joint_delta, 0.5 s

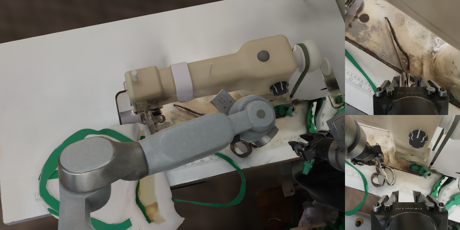R joints -46 -2 -24 132 95 -31 28, 345 -299 132, 45 14 -88, 29 -96 0, 33. L joints 5 -91 65 -72 -146 -24 -75, 446 -159 21, 26 0 -97, 50 -85 14, 33. Camera 123 70 1162, 33 -8 -94, -23 -97 0

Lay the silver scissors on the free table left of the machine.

R500500500500500500500502 L495500511497511490491512
